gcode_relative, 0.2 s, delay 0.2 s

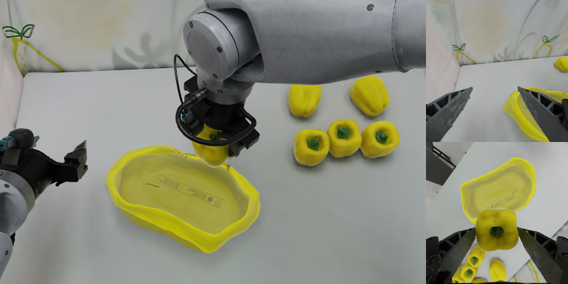R 389 30 208, -6 9 -99, 77 64 1, 67. L 398 295 195, 77 -14 -62, -16 -99 2, 83. Camera 86 51 833, 43 -2 -90, -5 -100 0

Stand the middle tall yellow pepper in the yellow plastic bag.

T1 G91 G1 X-6.5 Y14.0 Z-9.0 A0.8 B-0.5 C5.8 S46.3
